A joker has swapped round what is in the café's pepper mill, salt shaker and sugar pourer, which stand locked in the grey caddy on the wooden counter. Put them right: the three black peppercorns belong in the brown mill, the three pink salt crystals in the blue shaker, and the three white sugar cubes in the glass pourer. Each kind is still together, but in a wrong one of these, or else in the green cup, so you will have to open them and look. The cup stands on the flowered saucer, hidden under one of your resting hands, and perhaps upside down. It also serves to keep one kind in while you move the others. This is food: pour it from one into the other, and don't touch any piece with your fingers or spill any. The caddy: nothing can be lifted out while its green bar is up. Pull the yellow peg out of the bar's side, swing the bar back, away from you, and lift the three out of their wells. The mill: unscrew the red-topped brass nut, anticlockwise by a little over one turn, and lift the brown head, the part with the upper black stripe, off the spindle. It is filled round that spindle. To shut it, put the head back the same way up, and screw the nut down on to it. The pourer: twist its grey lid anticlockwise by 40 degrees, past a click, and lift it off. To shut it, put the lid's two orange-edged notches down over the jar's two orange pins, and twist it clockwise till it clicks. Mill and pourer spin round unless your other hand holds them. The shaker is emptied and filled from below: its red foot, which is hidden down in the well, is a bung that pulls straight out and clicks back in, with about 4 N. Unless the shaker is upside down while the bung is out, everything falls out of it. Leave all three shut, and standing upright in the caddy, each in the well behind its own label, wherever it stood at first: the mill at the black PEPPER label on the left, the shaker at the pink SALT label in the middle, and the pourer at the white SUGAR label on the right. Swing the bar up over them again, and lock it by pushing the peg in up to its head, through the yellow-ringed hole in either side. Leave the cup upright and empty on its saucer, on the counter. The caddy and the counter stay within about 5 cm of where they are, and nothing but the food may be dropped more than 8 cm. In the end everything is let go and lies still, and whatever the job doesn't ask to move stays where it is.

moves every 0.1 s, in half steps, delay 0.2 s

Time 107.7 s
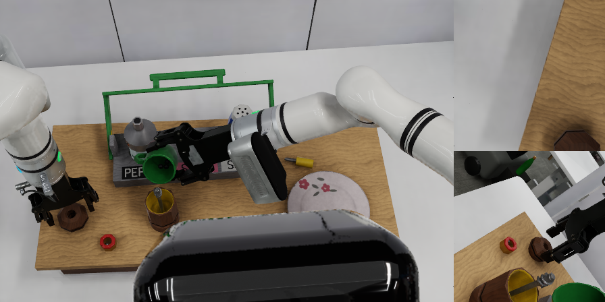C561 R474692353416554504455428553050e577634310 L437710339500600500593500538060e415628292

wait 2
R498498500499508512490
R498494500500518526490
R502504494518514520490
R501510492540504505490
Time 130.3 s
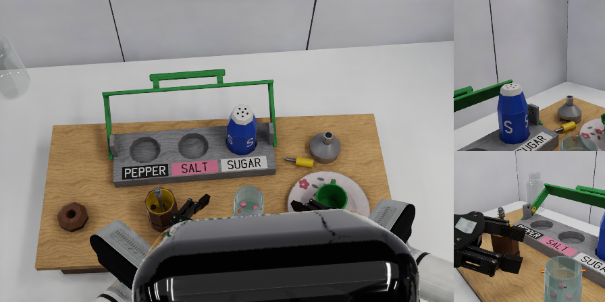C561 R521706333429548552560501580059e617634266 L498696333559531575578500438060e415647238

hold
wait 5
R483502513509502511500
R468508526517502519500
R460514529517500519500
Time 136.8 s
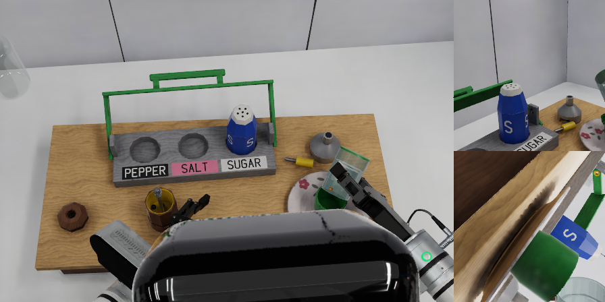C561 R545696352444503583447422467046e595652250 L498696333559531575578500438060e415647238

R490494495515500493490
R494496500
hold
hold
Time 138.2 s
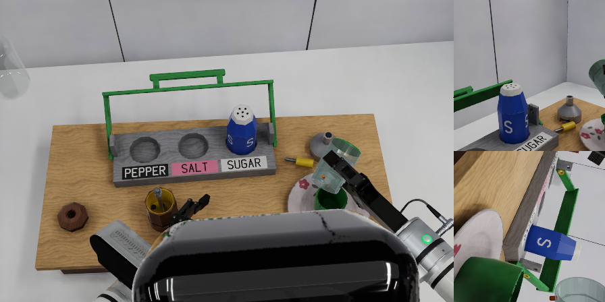C561 R538691351440512579475403496046e602647247 L498696333559531575578500438060e415647238

R439512485424504568490
R443522485422504568490
R449532488421506564490
R447540488419508562490
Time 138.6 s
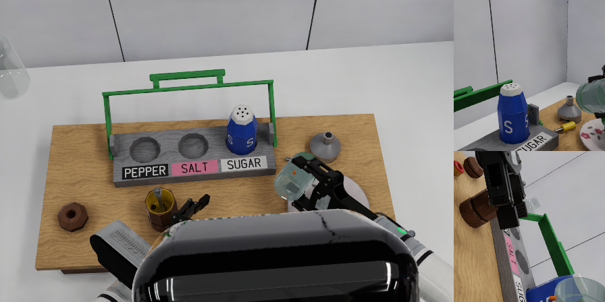C561 R524693347433521571526417549046e606646253 L498696333559531575578500438060e415647238

R445546488421510556490
R443548487426510550490
R453544490447508534490
R464540495470504520490e470518522
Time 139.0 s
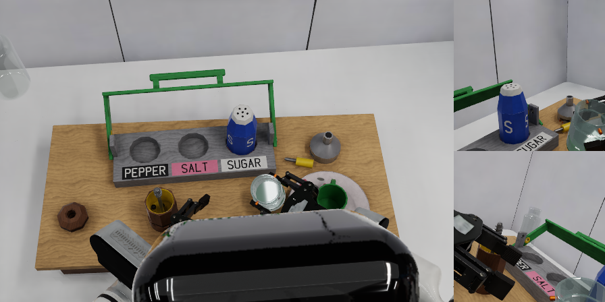C561 R513702344427529562557476579046e606646265 L498696333559531575578500438060e415647238

R480536496487502509490e471518508
R490532497
R496516498
R496504498
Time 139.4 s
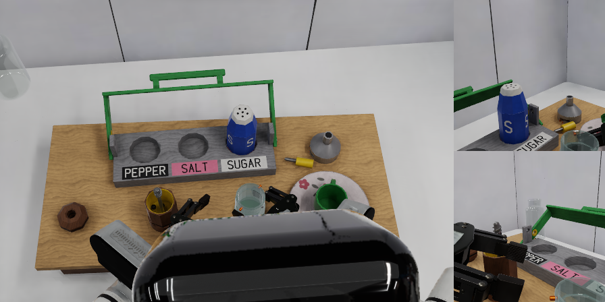C561 R507710343425531558561499579046e601648270 L498696333559531575578500438060e415647238

hold
hold
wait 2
R500502498498500500515 L495482532494506506500
R500502498498500500515 L491466563489514513500
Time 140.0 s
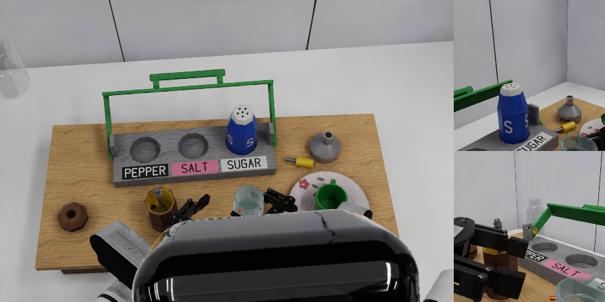C561 R507711343425531558561499579046e600649271 L498696333559531575578500438060e415647239

R500502500500500500514 L489458583485520515500
R502504500 L496472578480528520500
R521496486 L495492588482530523500
R538486471 L493516592482532525500e484452677
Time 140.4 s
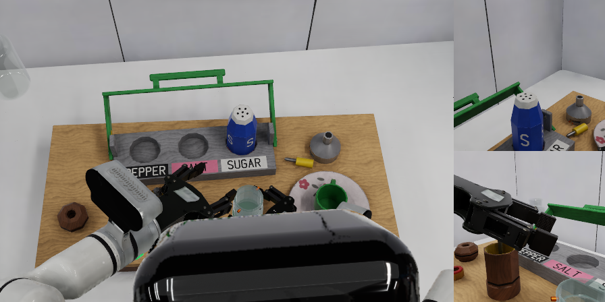C561 R507711343425531558561500579060e601649270 L496691346563543564571500430060e418649247

R557482466 L493524582485526517500e511456641
R561482469 L504514571491518507500
R574464478 L505510535494508504500
R587450485 L509496511
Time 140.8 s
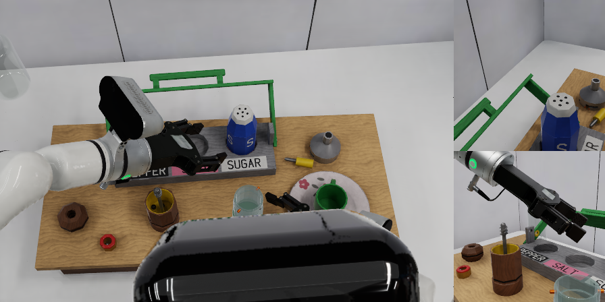C561 R513707338424530558561500579060e607645266 L493695363566559546557501418060e415642276

R583452493 L504498498
R571464496
R538482497
R516498499
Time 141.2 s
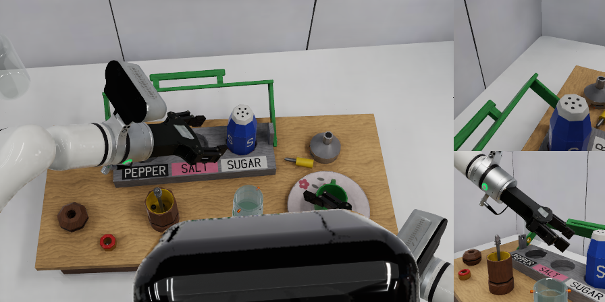C561 R527698335424530558561500580060e617634263 L494695366567560544555500417060e417640281

R504502500
hold
hold
R504502500
R504502500
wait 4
L517508509507498489500
L533518519514496479500
L540522521512494477500
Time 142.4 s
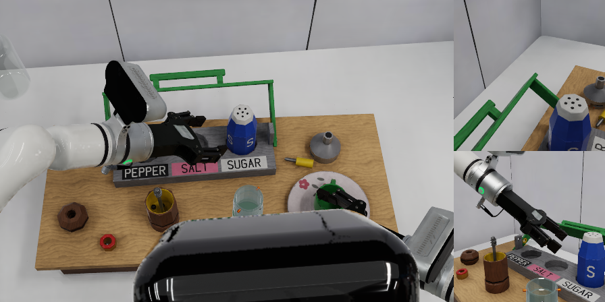C561 R530696335425531558561500579060e620631262 L494695366567559545555501416060e419641281

L542518523510494481500
L544518526503496488500
L548520528
L540510527
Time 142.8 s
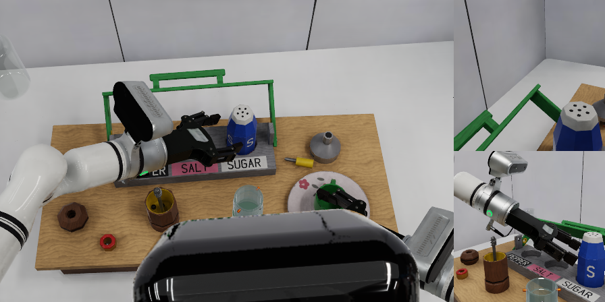C561 R530696335425531558561500579060e620631262 L501701371572547551557501418060e428648279

L531506519
L515502511502500498460
L508500505502500500460
L502498502500500500460
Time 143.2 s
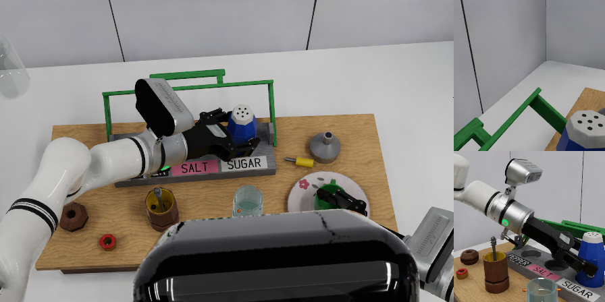C561 R530696335425531558561500579060e620631262 L507704375573546551557500418054e435647284

L502498502500500500460
L502498502500500500460e490494505
L502498500500500500460e490494503
L500490500
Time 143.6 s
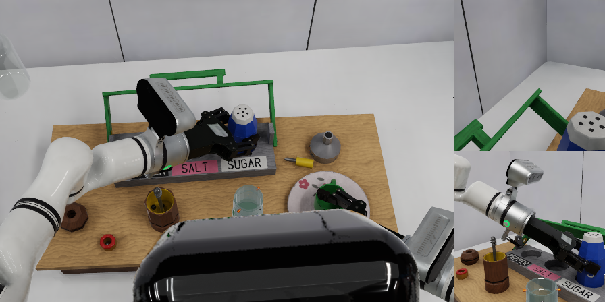C561 R530696335425531558561500579060e620631262 L508704375573546551557500418048e436647284

L500484502
L502482502
L500484502
L500482502
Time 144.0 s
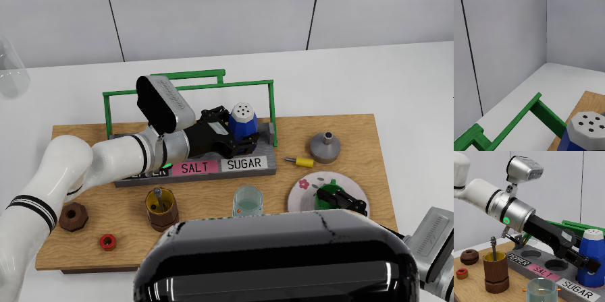C561 R530696335425531558561500579060e620631262 L508702375573546551557499418048e434646285

L500480502
L500472502
L498462502
L496476504
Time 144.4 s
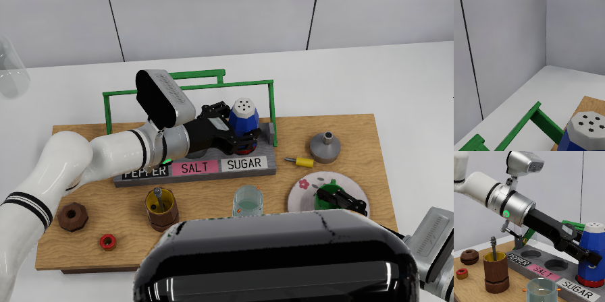C561 R530696335425531558561500579060e620631262 L508698375573546550557499418048e431646285

L494492506
L498500502e492494503
hold
L500496504
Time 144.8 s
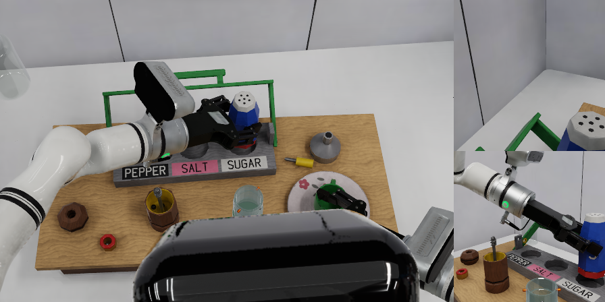C561 R530696335425531558561500579060e620631262 L508695375573546551557499418048e429644285

L500494504
L500496504
L500496504
L500496504
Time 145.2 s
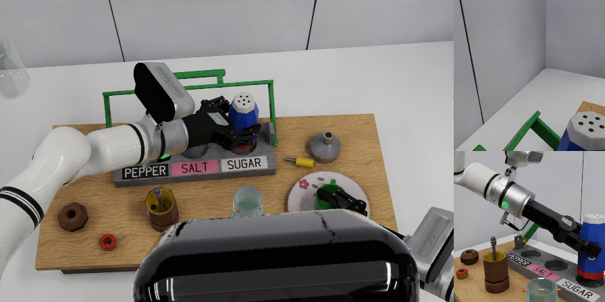C561 R530696335425531558561500579060e620631263 L508695375573546550557499418048e428644285

L502494504
L502494504
L500496502
L500496502
L500496504
R493476491494480494500 L500480476489490487490
R487450483491458485500 L500464450478482474490
R487426487494440473500 L493466441459472455490
R489424485493430465500 L486472449443460437490
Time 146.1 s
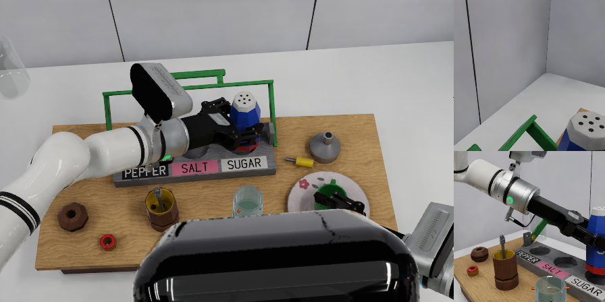C561 R529694332420535550554503584060e621624269 L509691371574544551560490421048e426645282

R488418499497432462500 L491474457434460426490
R485414509499438460500e421338604 L497476462432464422490
R480414526497452460500e420370568 L499476468428468420490
R483424537497464458500 L502476470428472420490
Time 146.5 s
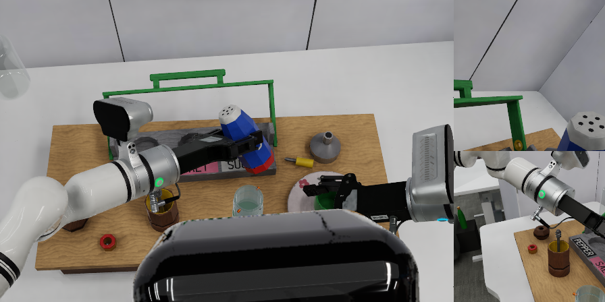C561 R527681328418556508515507599060e617592297 L508686361578531555559434454048e422649268

R482424551491486459500 L500478474426478418490
R477416560489502461500 L500480474426482418490
R478426554490510469500 L500478476426486418490
R478436544492514479500 L502476474428490416490
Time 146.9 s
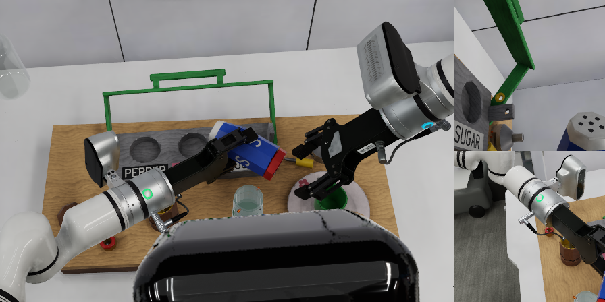C561 R524665336437577490503515599060e602572308 L508682354581515557512401509048e426654259

R488466521495508490500 L502478474428496416490
R495490508e502512506 L502476474428500416490
R500504496e514522505 L502474472428506418490
R504506498 L502474470430510420490e504500504
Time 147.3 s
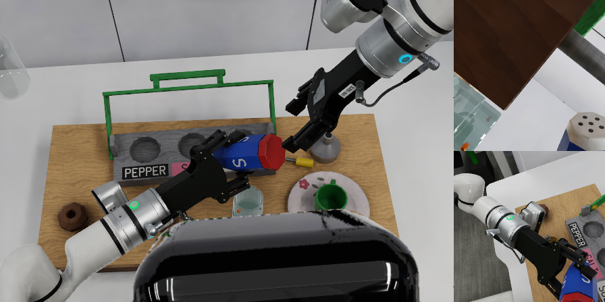C561 R520654344446584491513519597060e593566310 L507679349581498559456431558048e430655255

R504504498 L502478474447510436490
R500502498 L502478480462510453490
Re510516503 L501486490480506474490
Re510514503 L502492496496502494490
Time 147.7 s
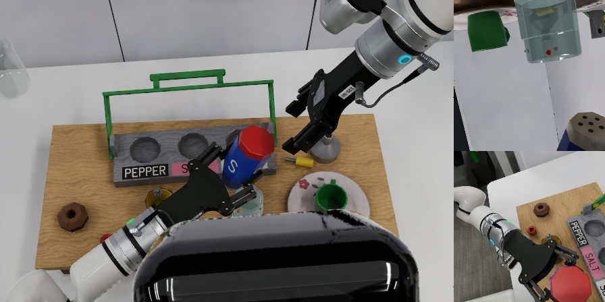C561 R521655344446584491513519597060e595568311 L507675344579484559439492579048e431656255

R504506496 L502496500
R502504496 L502496500
R500502498
hold
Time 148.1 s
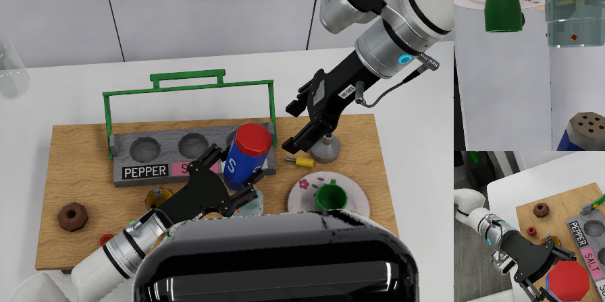C561 R520655344446584491513519597060e595570311 L507674343579481559440500580048e432656255

hold
R476508500
R452514504
R440522501500500502500
R444528500e476540526
R462530495e488542521
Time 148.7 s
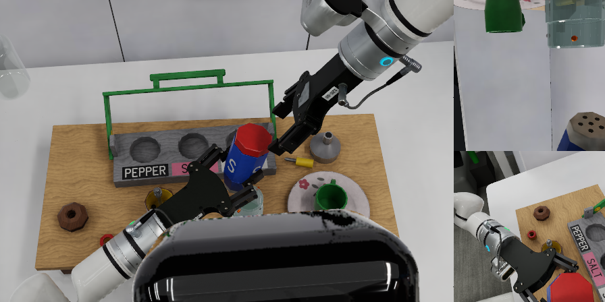C561 R515656344446584491514520597060e593571313 L507674343579481559440500580048e432656255

R478532494
R492522497498500498460
R494506498498500500460
R498500500500500500460
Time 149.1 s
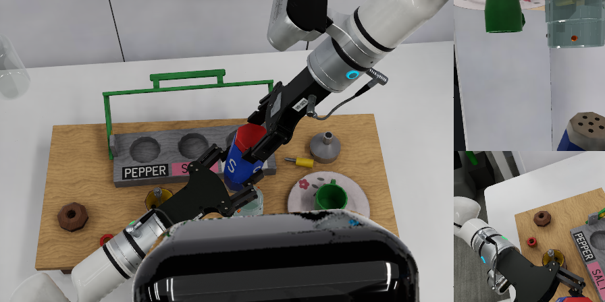C561 R508662344446583491514520597054e590577316 L507674343579482559440500580048e432656255

R498500498500500500460
R498500498500500500460e504512502
R500500498500498500460e504512502
R504490498
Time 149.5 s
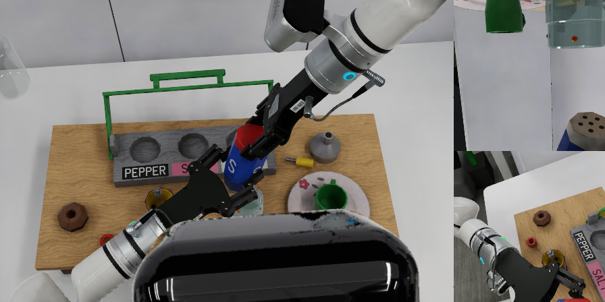C561 R508662344446584491514520597046e589577317 L507674343579482558441500580048e432656256

R504478502
R507460507
R509448511 L498506502
R506464506
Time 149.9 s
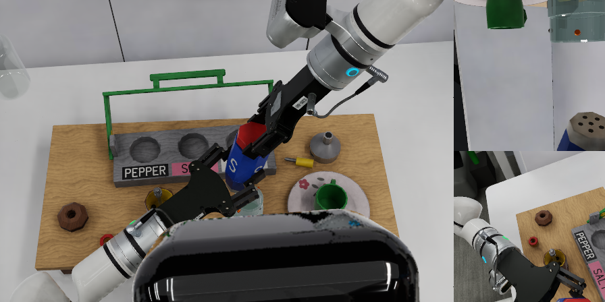C561 R508660344446584490514521597047e590578317 L508673343579481558441500581048e432656256

R502486504
hold
hold
hold
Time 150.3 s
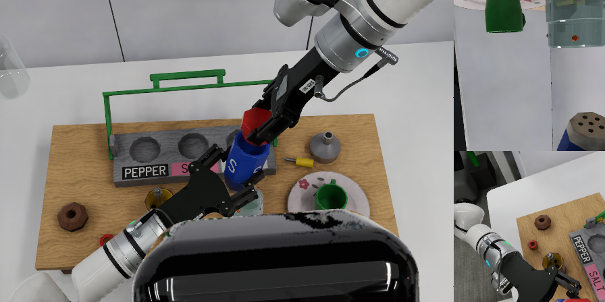C561 R510654345446584490514520597047e591575316 L508674343579482558441500580048e432656255

R521522512500504498490 L484520505520490524490
R542546523502506494490 L469540510540480547490
R569576536503512490490 L461554513551476568490
R577586542503516488490 L463552511558476581490
R585594543503520486490 L461548511547482570490
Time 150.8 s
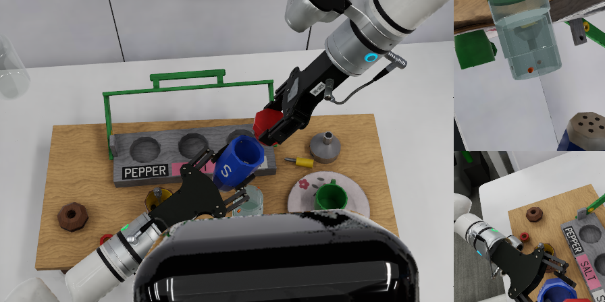C561 R515660349448585493517519597047e592578315 L504679344577488563437469571048e432656253

R581592543505522486490e526546496 L463548509534486553490
R581592543505522484490e526550496 L482526505518494528490
R581594541505522484490 L496508502502498506490e488496503
R581592541507522487490 Le483494507
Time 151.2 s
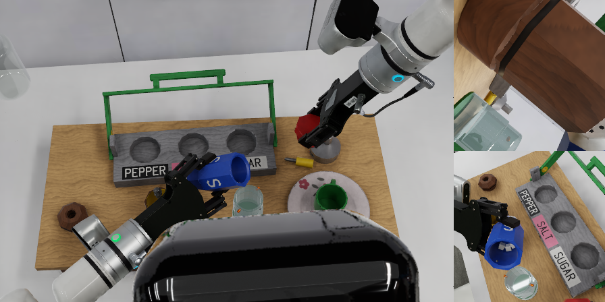C561 R532678358456590503532513594047e597585315 L497688346572501570454425548048e432656247

R581592541507520487490
R581592541507518489490
R577590538505518490490e506576494
R560580527502512494490e503576492
